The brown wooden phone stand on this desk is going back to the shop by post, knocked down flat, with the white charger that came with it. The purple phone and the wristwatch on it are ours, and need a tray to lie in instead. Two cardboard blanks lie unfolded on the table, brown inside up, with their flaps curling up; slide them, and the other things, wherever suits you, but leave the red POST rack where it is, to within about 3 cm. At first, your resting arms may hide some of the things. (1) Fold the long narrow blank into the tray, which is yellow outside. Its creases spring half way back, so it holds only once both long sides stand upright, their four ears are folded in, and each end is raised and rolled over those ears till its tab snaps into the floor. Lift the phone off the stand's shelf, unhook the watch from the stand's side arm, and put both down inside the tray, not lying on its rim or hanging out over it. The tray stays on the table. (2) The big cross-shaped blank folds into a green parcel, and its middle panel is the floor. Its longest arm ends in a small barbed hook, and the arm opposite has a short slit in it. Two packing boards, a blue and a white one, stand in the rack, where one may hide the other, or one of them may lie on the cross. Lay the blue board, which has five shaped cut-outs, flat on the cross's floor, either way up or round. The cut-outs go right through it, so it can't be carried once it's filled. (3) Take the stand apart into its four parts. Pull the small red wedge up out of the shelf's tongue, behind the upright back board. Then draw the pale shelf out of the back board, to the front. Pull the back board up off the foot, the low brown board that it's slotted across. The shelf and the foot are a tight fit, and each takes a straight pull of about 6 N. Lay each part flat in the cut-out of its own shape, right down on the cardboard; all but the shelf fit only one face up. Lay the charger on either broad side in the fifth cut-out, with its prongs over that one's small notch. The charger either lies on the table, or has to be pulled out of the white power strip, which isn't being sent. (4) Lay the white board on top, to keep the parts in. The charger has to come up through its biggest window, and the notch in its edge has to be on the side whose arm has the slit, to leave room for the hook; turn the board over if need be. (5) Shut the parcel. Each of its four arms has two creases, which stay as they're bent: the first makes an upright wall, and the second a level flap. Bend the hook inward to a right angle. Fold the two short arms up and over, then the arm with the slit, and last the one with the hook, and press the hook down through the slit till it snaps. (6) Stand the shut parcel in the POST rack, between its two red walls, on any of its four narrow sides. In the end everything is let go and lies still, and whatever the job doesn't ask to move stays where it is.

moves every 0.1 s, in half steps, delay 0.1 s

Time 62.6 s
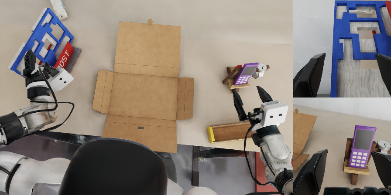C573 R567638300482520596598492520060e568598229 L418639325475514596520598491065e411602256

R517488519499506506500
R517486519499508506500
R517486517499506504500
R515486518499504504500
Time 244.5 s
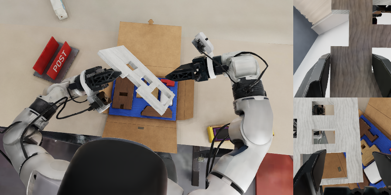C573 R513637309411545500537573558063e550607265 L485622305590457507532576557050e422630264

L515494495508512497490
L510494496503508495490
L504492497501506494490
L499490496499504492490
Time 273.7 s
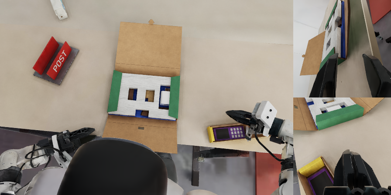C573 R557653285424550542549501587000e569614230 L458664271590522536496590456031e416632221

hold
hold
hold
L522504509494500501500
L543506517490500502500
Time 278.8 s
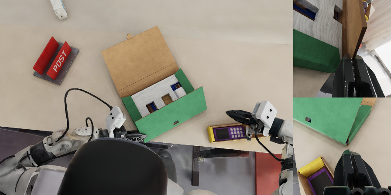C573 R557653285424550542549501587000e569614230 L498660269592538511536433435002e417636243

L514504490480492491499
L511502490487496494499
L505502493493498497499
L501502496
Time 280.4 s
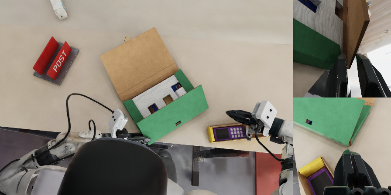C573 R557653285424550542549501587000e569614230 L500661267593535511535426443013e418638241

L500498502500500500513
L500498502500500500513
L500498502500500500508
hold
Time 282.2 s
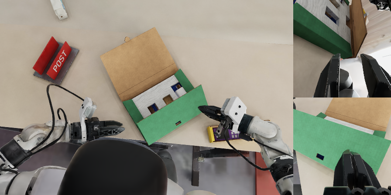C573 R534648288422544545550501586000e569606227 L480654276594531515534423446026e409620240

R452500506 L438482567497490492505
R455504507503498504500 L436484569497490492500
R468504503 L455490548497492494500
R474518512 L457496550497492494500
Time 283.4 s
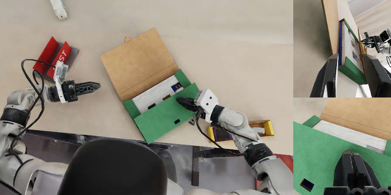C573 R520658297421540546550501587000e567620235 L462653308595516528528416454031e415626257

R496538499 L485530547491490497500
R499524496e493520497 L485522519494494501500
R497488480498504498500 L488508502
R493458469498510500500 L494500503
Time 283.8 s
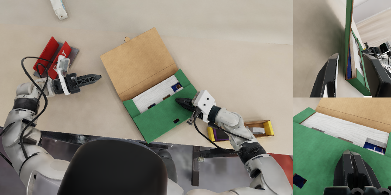C573 R521663298422541547551500586000e565623235 L461657316594515532528413459031e421629264

R487460443500522500500
R477472433503530506500 L498498502
R477486445503522508500
R475482447507522507500
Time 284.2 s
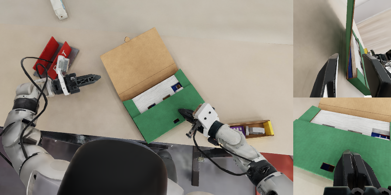C573 R522660288431545556564501577000e569615226 L461657316594515532528413459031e421629264

R482488438507528505500
R483492444505522503500
R479488449505520505500
R481492448505520505500
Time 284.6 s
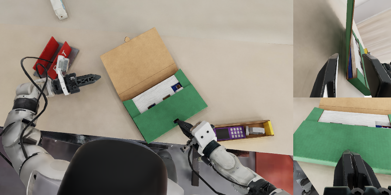C573 R521659280441543568576500565000e569611220 L461657316594515532528413458031e421629264

R482496438501520506500
R483492460503512506500
R485504472501506504500
R487516480501504504500
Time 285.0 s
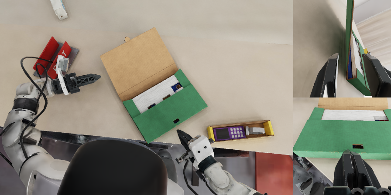C573 R520659273449541576583499556000e568610217 L461657316594515532528413458031e421629264

R486524478499504504500e492532477
R491524479
R491520483
R490516487500500502500
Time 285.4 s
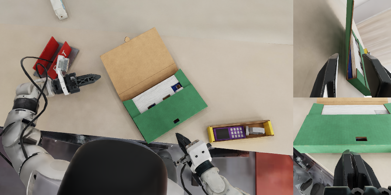C573 R520662271452541578585499553000e568614214 L461657316594515532528413458031e421629264

R489518484
R489518482497502505500
R489514482
R488506486
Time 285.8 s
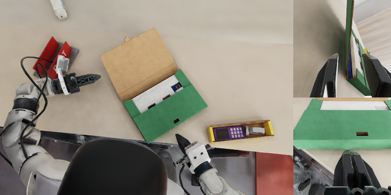C573 R520665270453540578585498552000e567616213 L461657316594515532528413458031e421629264

R488502486
R488502488
R488502488
R488502488
R488500490
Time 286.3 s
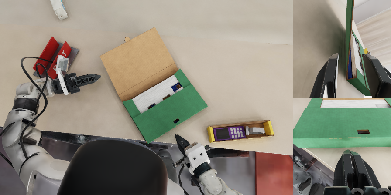C573 R520665270453540578585499552000e567617212 L461657316594515532528413458031e421629264

R491500493
R495498497
hold
hold
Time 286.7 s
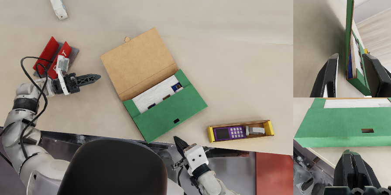C573 R519665269452540578585501552000e566617212 L461657316594515532528413458031e421629264

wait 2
R493500509 L521502507
R486500516 L545506515498502498500
R482502523 L560504519497502496492
R482502525500504498500 L558506519498502498492
R489502518 L534510509496500501484
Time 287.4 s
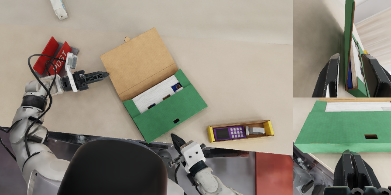C573 R516665271451540578585500553000e566619213 L468658319594513532527413458026e424631266

R495502507 L517504503498500500488
L502502500498500500493
hold
hold
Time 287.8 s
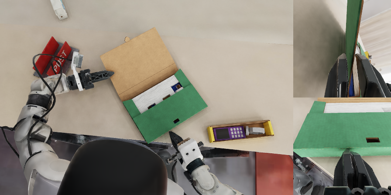C573 R515665272453540578586500552000e566621213 L471659320594514532527413459012e425632267

hold
hold
L502498500500500500488
L502498500500500500488
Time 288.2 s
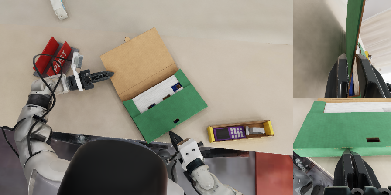C573 R515665272453540578586500552000e566621213 L471659319594514531527413459007e425632267

hold
hold
hold
L503490493513500508499
L506480489525500516498
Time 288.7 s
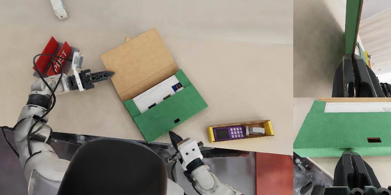C573 R515665273453541578586500552000e566621213 L472658319594514531527413458003e425632266

L509470482536500522499
L513468480538500522499
L515466477538500522499
L516468477538500522499
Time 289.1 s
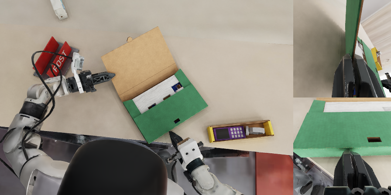C573 R515666273453541578586500551000e566621213 L473654316592519535537427443003e420631260

L518470475538502522499
L520472472538502522499
L519474470540502522499
L521474468540502522499
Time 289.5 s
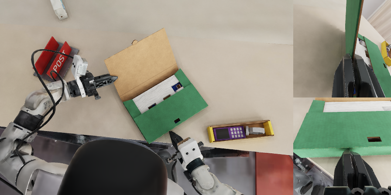C573 R515666273453541578586500551000e566621213 L476650312589523540546446429003e416630254

L521478466540502522499
L523480466540502524499
L522484464540502524499
L522486464540502524499
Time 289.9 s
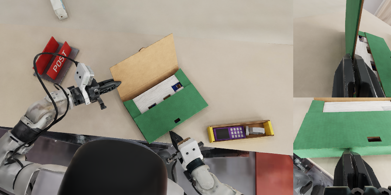C573 R516666273454541579586500551000e566621213 L479647307585526545552470420002e413629249

L522490462538504522499
L522492462538504522499
L516496473527504516499
R496500503 L515498477515504508499
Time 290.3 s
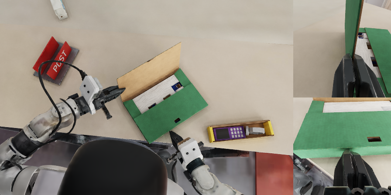C573 R516666273454541579586500551000e566621214 L482645302582527551554494416002e412628245

R497500507 L515500477504502501499
R497500505 L513500478
R497500505 L514502475
R495500505 L516502473500506498499
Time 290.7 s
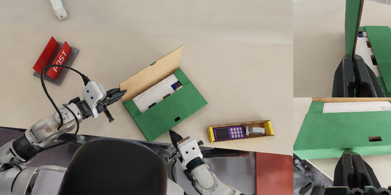C573 R515666273454541579586500551000e566621214 L483645300580528554556500417002e412628244

R495500505 L517502471500508498499
R495500505 L521502468497508496499
R495500505 L523502466495508497499
R495500505 L524504462495510495499
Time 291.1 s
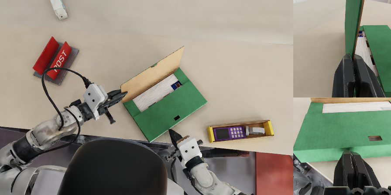C573 R515666274454541579586500550000e566622214 L483645299579528555557503418003e412628244

R494498503 L520502464495510495499
R494498503 L521500468495512493498
R494498501 L519500470495512493498
R494498501 L519500470495512493498
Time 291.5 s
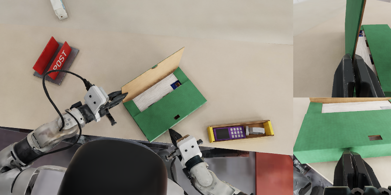C573 R515666275454541579587500550000e566622214 L484646299578528557558504419003e412629243

R494498501 L519500470495512493498
R494498501 L519500470495512493498
R494498501 L519500470493512493498
R494498501 L519500470493512493498
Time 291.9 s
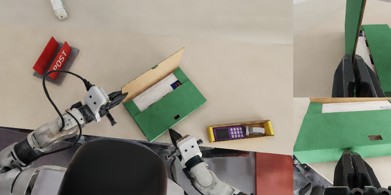C573 R515666275454541579587500550000e566622214 L484646299578528557558504419003e412629243

R494498501 L519500470493512493498
R494498501 L519500470493512493498
R494498501 L519500470493512493498
R494498501 L519500470493512493498
R494498501 L519500470493512493498
R494498501 L519500470493512493498
R494498501 L520500472493512493498
R494498501 L520500472493512493498
R494498501 L519500470493512493498
R494498501 L517500471493512493498
R494498501 L515500477502512498498
R494498501 L512500484509514503498
R505478481 L508500489515512506498
R518460463500496502500 L503502495515510508498
R522462464 L501502496513508506499
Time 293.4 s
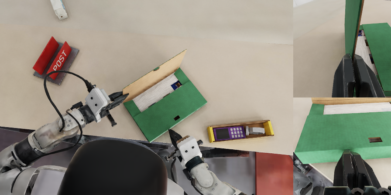C573 R515664273453541578586500551000e566620214 L485646298579527555555509417002e412629243

R517466483507494493514 L498502500509504505499
R512466496514488488506
R511466508521482478500
R507468519524478476500
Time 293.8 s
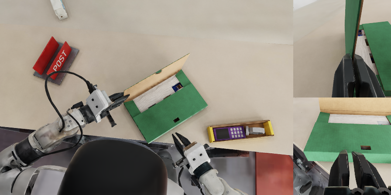C573 R518656270449537578582494556005e568610215 L485646297580526553552513416002e412629243

R504472526526476475506 Le495490505
R504476526524476474506 Le495488505
R508482525524478474505
R508482527524478472500
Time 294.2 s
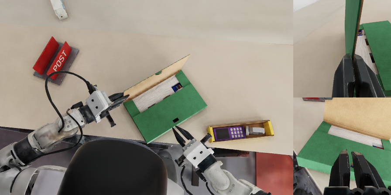C573 R517649274442530575571475565006e569606218 L485646297580526553551515415002e412628244

R509482529524478474505
R511480529524480472500
R511480531524480474505
R511480531526480471500
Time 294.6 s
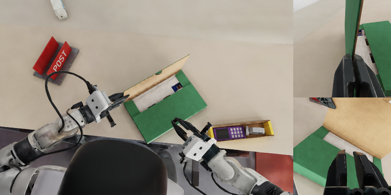C573 R516644279434527570556455570011e569605220 L485646297580526553551515415002e412628244

R512478535526480473500
R511478533526482473500
R514478534526482475505
R514478536526482475505
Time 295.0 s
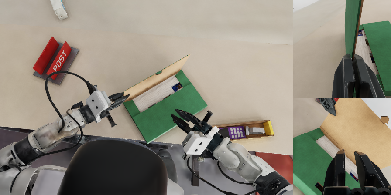C573 R515639283427525564538437568014e569605222 L485646297580526553551515415002e412627244

R514476538526482475506 Le497490507
R514476538526482473500 Le497488507
R514474538526484473505
R516474538526484475500
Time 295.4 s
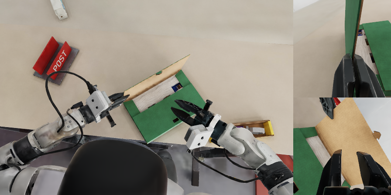C573 R515635287421525556519423561021e569608225 L485646297580526553551515415002e411626244

R517472540526484475500
R517472540527484477500
R517482532518492485500
R519484529514494488505
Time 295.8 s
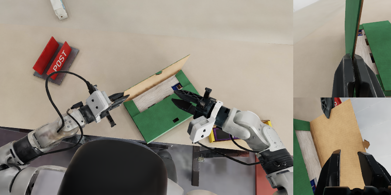C573 R514631292417527549500413549023e569611230 L485646297580526553551515415002e411626244

R517480530516496487505
R515476532518494487500
R516486524511500490500
R516486522509500494500
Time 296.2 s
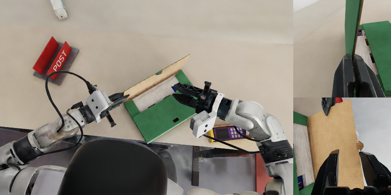C573 R514628295415529544490409541027e568613235 L485646297580526553551515415002e411626245

R514484522509500494500
R514480526511498494500 Le497490507
R514480526511498492500 Le497488507
R514482524511500492500
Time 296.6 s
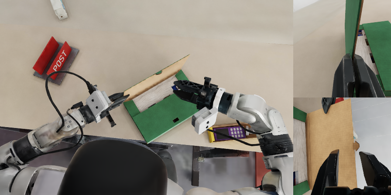C573 R514627296414531541483408535027e567614238 L485646297580526553551515415002e411626245

R515484520508502497500
R515488516504506499500
R512488514502508502500
R512488514503508504500
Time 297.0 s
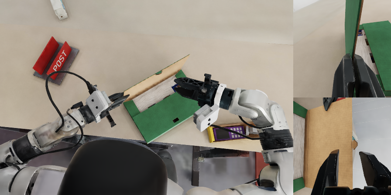C573 R515626297414533540479407532027e567614240 L485646297580526553551515415002e411625245

R512488514503508504500
R512488514503508504500
R510488511503506504500
R506490509
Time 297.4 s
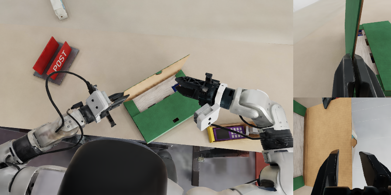C573 R516626298415533541480407531027e567614240 L485646297580526553551515416002e411625245

R503492504
R500496502
hold
hold
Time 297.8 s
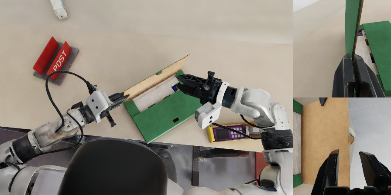C573 R516625299415531543481407531027e567614240 L485646297580526553551515416002e411625245

hold
R484504511
R469508521500502500500
R473510519
R474516514
R474514514
